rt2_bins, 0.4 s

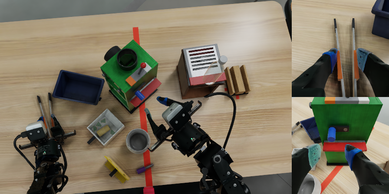R 298 -34 187, 76 57 -30, 60 -80 1, 35. L 330 293 14, 91 16 -38, 17 -98 0, 28. Camera 149 0 813, 26 -3 -96, -10 -99 0

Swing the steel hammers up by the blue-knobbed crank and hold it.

0 133 133 126 128 128 129 163 125 128 138 128 128 128 185
